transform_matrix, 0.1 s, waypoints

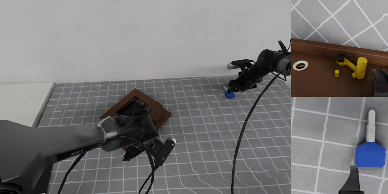R 515 -355 55, 28 6 -96, 20 -98 0, 53. L 257 68 80, 30 7 -95, -75 64 -19, 0. Camera 11 38 597, 66 2 -75, 0 -100 -3
right matrix: 0.940 0.197 0.280 0.515 0.187 -0.980 0.060 -0.355 0.286 -0.004 -0.958 0.055; gripper: 0.053
left matrix: -0.590 -0.749 0.301 0.257 -0.769 0.635 0.072 0.068 -0.245 -0.189 -0.951 0.080; gripper: 0.000

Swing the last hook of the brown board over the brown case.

right matrix: 0.937 0.200 0.285 0.515 0.188 -0.980 0.067 -0.354 0.293 -0.009 -0.956 0.055
left matrix: -0.595 -0.742 0.310 0.255 -0.760 0.645 0.083 0.074 -0.261 -0.186 -0.947 0.068
